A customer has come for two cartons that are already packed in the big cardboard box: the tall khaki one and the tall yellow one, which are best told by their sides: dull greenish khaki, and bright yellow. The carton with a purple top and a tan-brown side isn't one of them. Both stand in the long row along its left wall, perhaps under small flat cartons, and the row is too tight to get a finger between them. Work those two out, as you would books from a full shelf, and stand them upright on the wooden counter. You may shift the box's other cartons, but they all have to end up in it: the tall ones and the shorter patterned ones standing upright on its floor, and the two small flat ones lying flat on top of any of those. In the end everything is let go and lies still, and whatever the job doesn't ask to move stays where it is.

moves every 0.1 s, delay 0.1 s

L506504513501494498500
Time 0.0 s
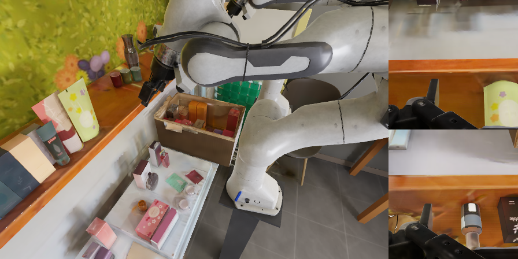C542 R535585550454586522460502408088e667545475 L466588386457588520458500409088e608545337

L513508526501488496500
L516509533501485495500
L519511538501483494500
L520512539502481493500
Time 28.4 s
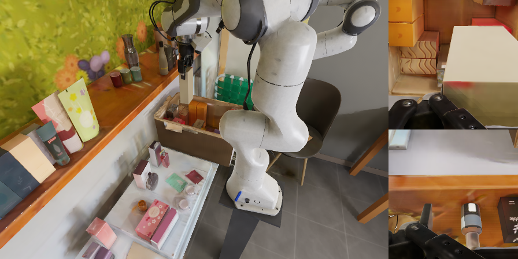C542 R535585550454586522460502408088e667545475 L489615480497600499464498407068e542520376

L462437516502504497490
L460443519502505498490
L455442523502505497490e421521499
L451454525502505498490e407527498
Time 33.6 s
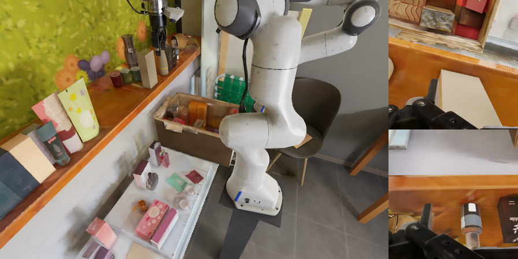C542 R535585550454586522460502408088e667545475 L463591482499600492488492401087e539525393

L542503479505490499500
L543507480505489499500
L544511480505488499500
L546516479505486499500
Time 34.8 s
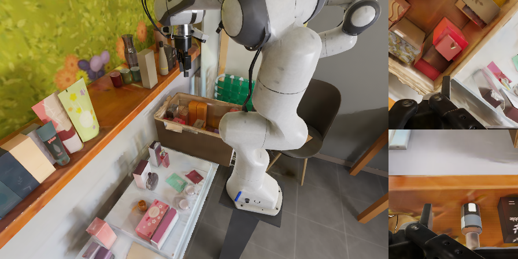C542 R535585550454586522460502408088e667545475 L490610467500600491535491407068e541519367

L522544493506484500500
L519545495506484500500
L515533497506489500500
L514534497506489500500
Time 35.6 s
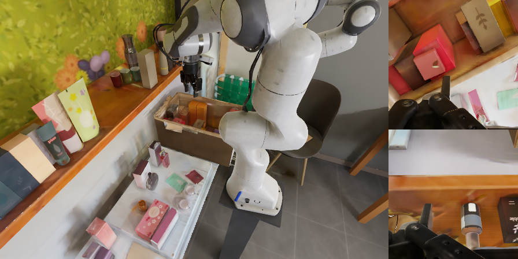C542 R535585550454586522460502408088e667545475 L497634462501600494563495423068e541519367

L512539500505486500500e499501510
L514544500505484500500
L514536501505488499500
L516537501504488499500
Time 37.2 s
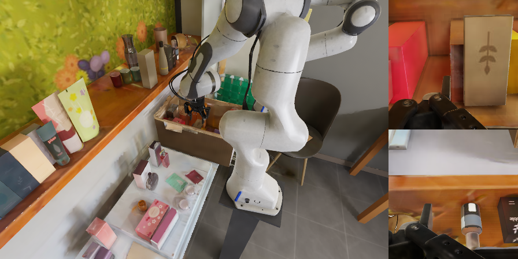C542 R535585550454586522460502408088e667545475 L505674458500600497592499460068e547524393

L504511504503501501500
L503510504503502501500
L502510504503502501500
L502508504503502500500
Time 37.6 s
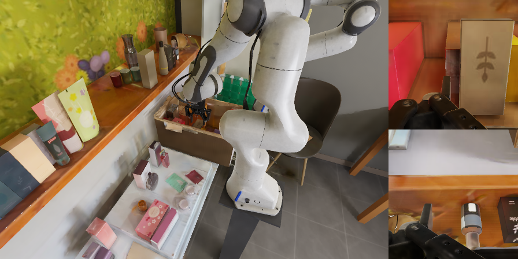C542 R535585550454586522460502408088e667545475 L506677458500600497593499462068e548526397

L502505505503502500500
L502503505503502500500
L501501506504502500500
L501500505504502500500
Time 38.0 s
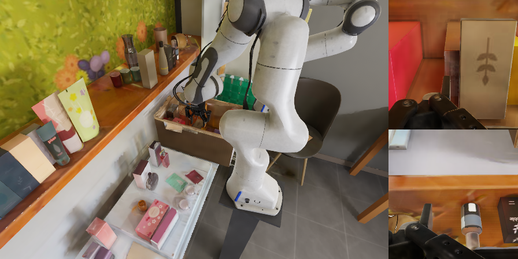C542 R535585550454586522460502408088e667545475 L506679458500600497593499463068e549526399

L501499505504502500500
L502499504503502500500
L502499504503502500500
L502499504503502500500
L502499504503502500500
L502499504503502500500
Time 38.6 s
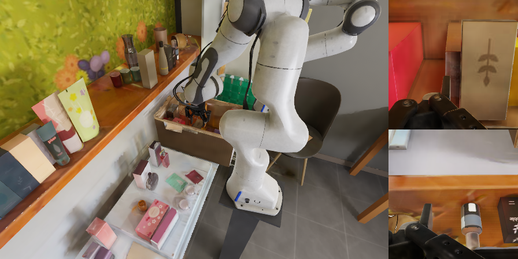C542 R535585550454586522460502408088e667545475 L506679458500600497593499463068e549527399

L502499503503502500500
L502500502
hold
L501500498
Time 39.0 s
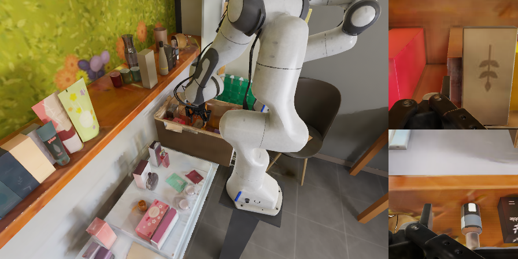C542 R535585550454586522460502408088e667545475 L506679460500600499592500461068e549527399

L501500498
L501500498
L501500498
L502500498
L502500498
L502500498
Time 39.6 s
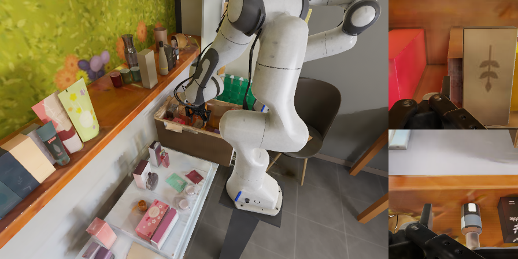C542 R535585550454586522460502408088e667545475 L506679460500600500592500461068e549527399

L501499499
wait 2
L501507499500499500500
L501515499
L501520499
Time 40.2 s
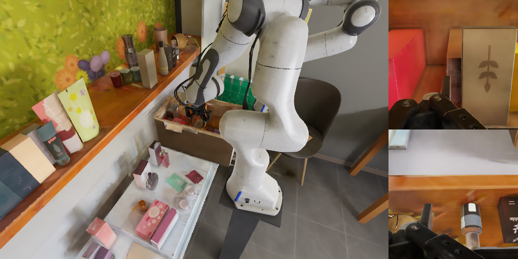C542 R535585550454586522460502408088e667545475 L506680460500600500592500461068e549527400

L499522498
L498514499
L497506501e509506511
L497500504500499501460e509503506
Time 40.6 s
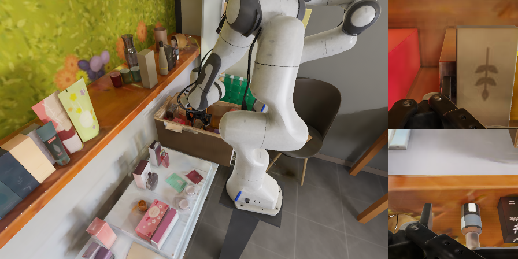C542 R535585550454586522460502408088e667545475 L507685458500600500592500462068e549529403

L499500503500499500460
L500501502499500500460
L502503500498500500460
L505504498498501500460
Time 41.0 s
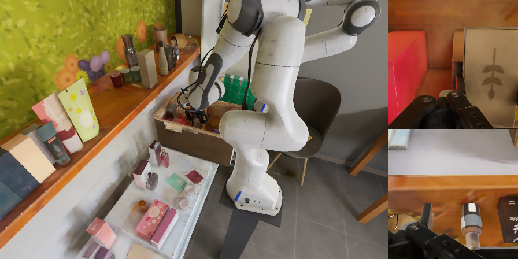C542 R535585550454586522460502408088e667545475 L505683460500600502593501463046e550529404

L505504498498501500460
L505504498498500500460
L505504498
L505504498
L505504498
L505504498
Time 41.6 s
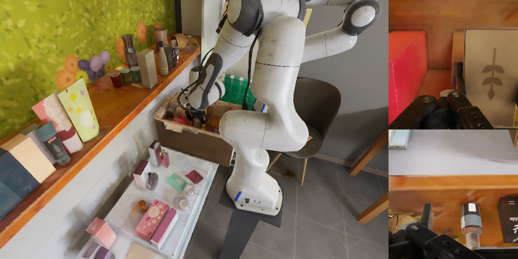C542 R535585550454586522460502408088e667545475 L505684460499600502593501463045e550529404

L504495498
L503486498
L495486501498500499490
L487487504
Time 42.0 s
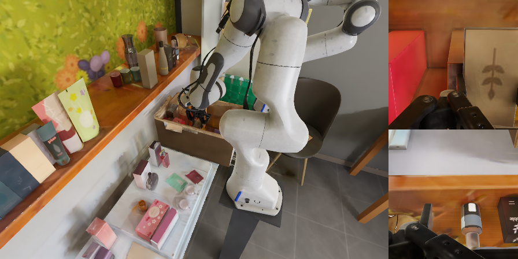C542 R535585550454586522460502408088e667545475 L506683460498600501592502462045e552529404

L482488507
L481490507500500498490
L485495506
L488500504
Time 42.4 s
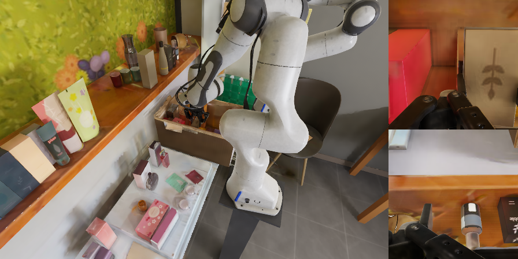C542 R535585550454586522460502408088e667545475 L503681461499600500593501463045e552529404

L491504503
L494506503
L494507504
L494506505e501507511
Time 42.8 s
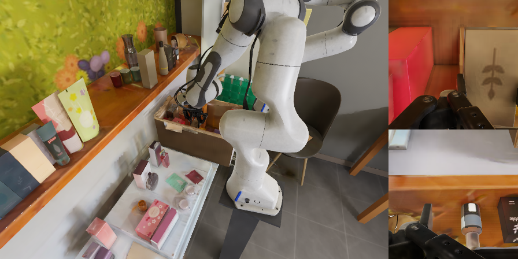C542 R535585550454586522460502408088e667545475 L502683460499600499592500462045e551530405

L493504505e501506509
L493504504
L493503503
L493503504
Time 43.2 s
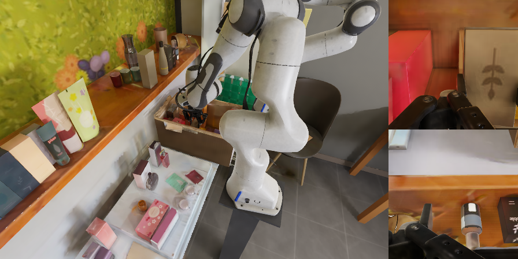C542 R535585550454586522460502408088e667545475 L502684461501600501592500462045e551530406

L493503504
L493503504
L493503503
L493503503
L493503503
L493503503
L493503503
L493503503
L493503503
L491497504
L490491505
L489494505
L490498505
L491502504
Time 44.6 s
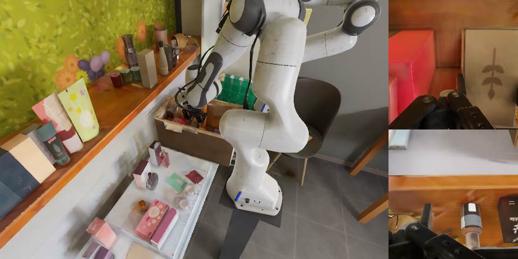C542 R535585550454586522460502408088e667545475 L501683461500600501592500462045e552531406

L492505503
L493504504
L493504503
L493503503
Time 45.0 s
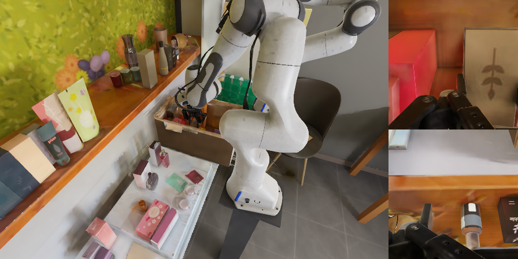C542 R535585550454586522460502408088e667545475 L501683462500600501592501462045e552531407

L493503503
L493503503
L493503503
L493503503
L493503503
L493503503
L493503503
L493503503
L493503503
L493503503
L493503503
L495503502499500500525
L497502501499500500525
L497501501499500500525
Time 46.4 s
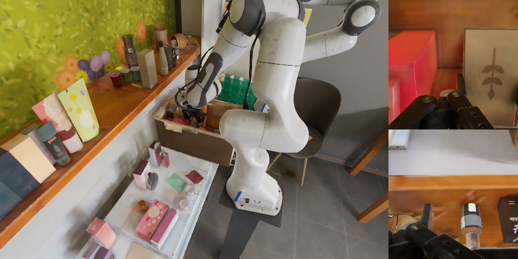C542 R535585550454586522460502408088e667545475 L501684462500600500592501462049e552531407

L497498502500500500518
L498486502500500499509
L497473503
L499466502499506498465
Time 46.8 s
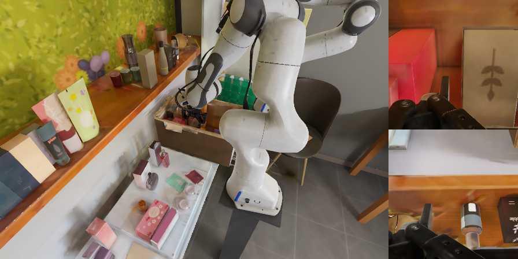C542 R535585550454586522460502408088e667545475 L500684461499600499592501461070e552531407

L503463501498512497464
L507469498496518496468
L508477496495521495478
L508484494494524495488
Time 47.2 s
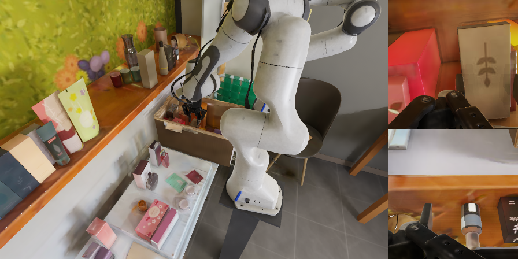C542 R535585550454586522460502408088e667545475 L501677461499600496586499449043e552528402

L506487494493526495500e499495491
L504489494493527496500e501497494
L503489495493527496500
L502490495493527496500
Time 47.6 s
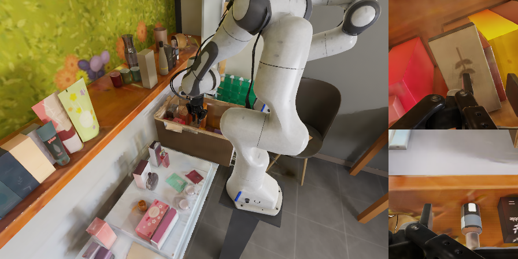C542 R535585550454586522460502408088e667545475 L505675460501599489570491429035e552527400

L501490494493527497500
L500490494493528497500
L501491495492528497500
L502491495492528496500
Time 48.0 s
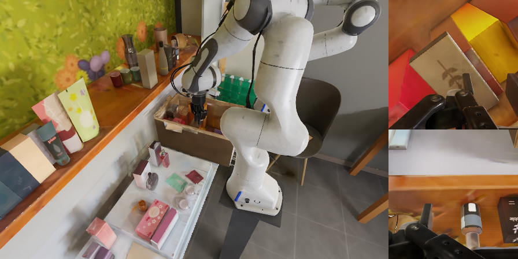C542 R535585550454586522460502408088e667545475 L506674458500598482548485414035e553527400

L502491496492527496500
L501491496493527497500
L500491496493527497500
L501492495492528497500e505499499
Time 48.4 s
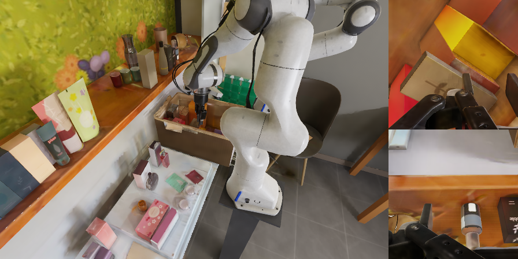C542 R535585550454586522460502408088e667545475 L509674457498597476522477405035e554527400

L501492495492528497500e506500499
L500492495492528497500
L498494495492528498500
L497496495492527498500
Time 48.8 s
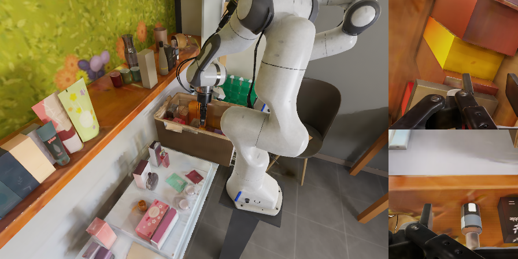C542 R535585550454586522460502408088e667545475 L512674455494595471494470405035e556527400

L497498495492527498500
L496503496493521498500
L495506497495514499500
L494507497496508500500
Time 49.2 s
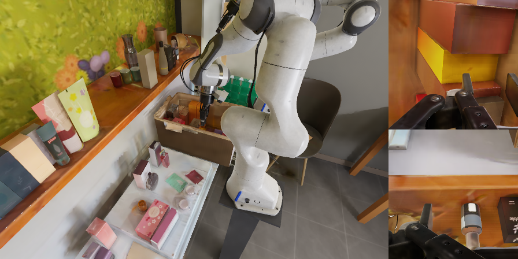C542 R535585550454586522460502408088e667545475 L513675454488594467471465411035e558528402

L492507499498506500500
L492507502499504500500
L492507504500504500500
L493507505500503500500
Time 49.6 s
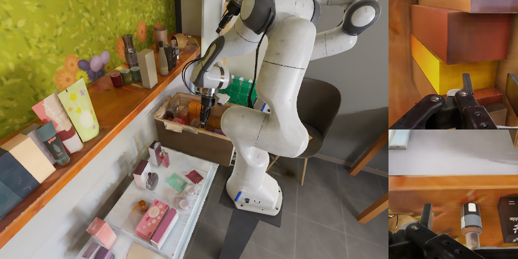C542 R535585550454586522460502408088e667545475 L513678452486593465466462414035e559530404

L493506505
L493503506
L493501506
L493499506
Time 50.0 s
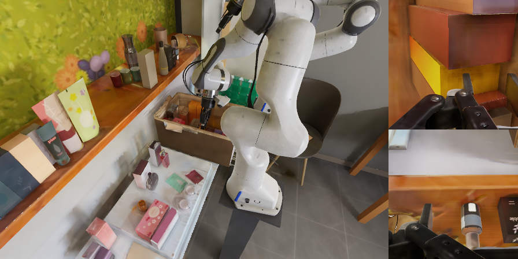C542 R535585550454586522460502408088e667545475 L513680452485592464465461415035e560531406

L494498506
L494498506
L494498506
L494498506
L494498506
L494498506
L495498505
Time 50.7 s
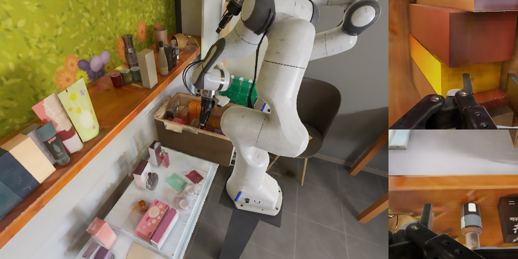C542 R535585550454586522460502408088e667545475 L513680453485592464465461415035e560531407

L497498503
L500498502
L501499500
L502499500
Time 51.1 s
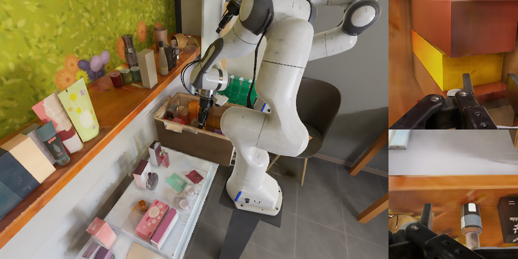C542 R535585550454586522460502408088e667545475 L511680454485593465465462414035e559532407

L502499499
L502499499
L502499499
L502499499
L501499499
L501499499
hold
L501507499
L501515499
L501523498
L500528495
L502522501
